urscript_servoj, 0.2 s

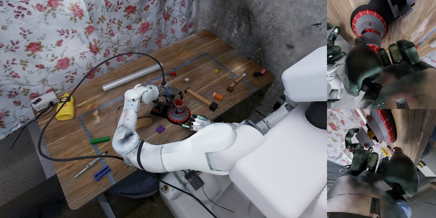R joints -55 -45 -78 -103 -98 -47 -21, 347 52 50, 65 46 -61, -33 -56 -76, 33, tips 41 -135 244, 42 -178 244, 37 -138 147, 59 -137 142, 72 -143 123. L joints 1 48 76 -86 24 -39 -22, 451 12 98, -24 -11 -96, 53 -85 -3, 62, tips -39 137 233, -38 214 231, -9 153 138, 12 156 132, 27 165 118. Camera -57 482 1002, 47 -35 -81, -59 -80 0
servoj([-0.9565, -0.7800, -1.3591, -1.7994, -1.7074, -0.8175, -0.3691]) # right
rq_move(167) # right
set_thumb([0.041, -0.135, 0.244]) # right
set_index([0.042, -0.178, 0.244]) # right
set_middle([0.037, -0.138, 0.147]) # right
set_ring([0.059, -0.137, 0.142]) # right
set_little([0.072, -0.143, 0.123]) # right
servoj([0.0171, 0.8439, 1.3223, -1.4982, 0.4159, -0.6866, -0.3849]) # left
rq_move(88) # left
set_thumb([-0.039, 0.137, 0.233]) # left
set_index([-0.038, 0.214, 0.231]) # left
set_middle([-0.009, 0.153, 0.138]) # left
set_ring([0.012, 0.156, 0.132]) # left
set_little([0.027, 0.165, 0.118]) # left

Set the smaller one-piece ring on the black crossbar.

rq_move(161) # right
set_thumb([0.041, -0.136, 0.244]) # right
servoj([0.0239, 0.8356, 1.3251, -1.4832, 0.4280, -0.6931, -0.3734]) # left
rq_move(205) # left
